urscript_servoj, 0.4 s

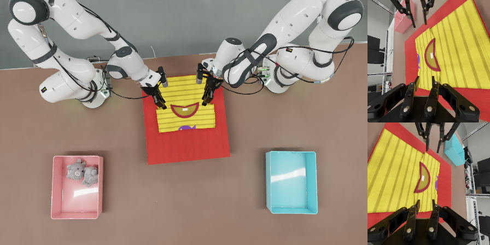R joints 28 -47 80 -171 39 172 -33, 111 -126 181, 54 37 -75, 77 14 62, 36. L joints -29 -25 -58 -160 51 165 -33, 107 84 179, 55 -34 -76, -78 12 -61, 36. Camera 336 -38 1519, -9 1 -100, 8 100 0
servoj([0.4924, -0.8138, 1.4036, -2.9836, 0.6809, 3.0093, -0.5830]) # right
rq_move(147) # right
servoj([-0.5045, -0.4418, -1.0159, -2.7943, 0.8970, 2.8746, -0.5735]) # left
rq_move(148) # left

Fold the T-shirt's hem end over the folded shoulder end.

servoj([0.5933, -0.8131, 1.2557, -2.8731, 0.6891, 2.6597, -0.5349]) # right
rq_move(148) # right
servoj([-0.8260, -0.3209, -0.8005, -2.7383, 0.4609, 2.6995, -0.3098]) # left
rq_move(147) # left
